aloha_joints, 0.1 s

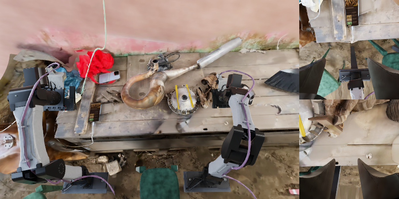R joints -15 96 78 -47 -7 -15, 364 -399 133, 44 1 -90, 2 -100 0, 46. L joints 10 85 110 -86 6 11, 277 350 314, 48 -1 -88, -3 -100 0, 87. Camera -88 -38 981, 51 1 -86, -1 -100 -2
[0.179, 1.485, 1.918, -1.509, 0.097, 0.187, 1.00, -0.270, 1.680, 1.368, -0.814, -0.126, -0.265, 0.53]

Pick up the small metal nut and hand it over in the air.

[0.179, 1.485, 1.918, -1.509, 0.097, 0.187, 1.00, -0.453, 1.675, 1.352, -0.908, -0.204, -0.512, 0.59]
